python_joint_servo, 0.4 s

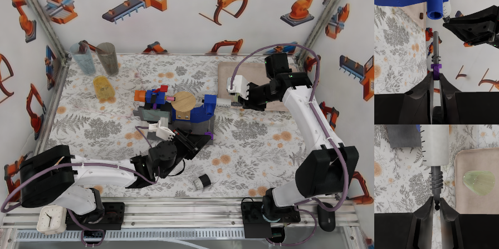R joints 7 85 79 -60 -29 -73, 330 -215 204, 30 53 -80, 95 -15 26, 8. L joints -70 82 33 40 -31 -80, 202 -71 203, 78 -61 -15, -2 -26 97, 8. Camera -172 7 954, 49 -2 -87, -1 -100 2
right.servo_j([0.116, 1.489, 1.381, -1.041, -0.509, -1.278])
right.gripper.move(0.008)
left.servo_j([-1.222, 1.423, 0.576, 0.693, -0.534, -1.402])
left.gripper.move(0.008)

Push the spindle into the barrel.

right.servo_j([0.145, 1.487, 1.375, -1.010, -0.503, -1.245])
right.gripper.move(0.000)
left.gripper.move(0.000)
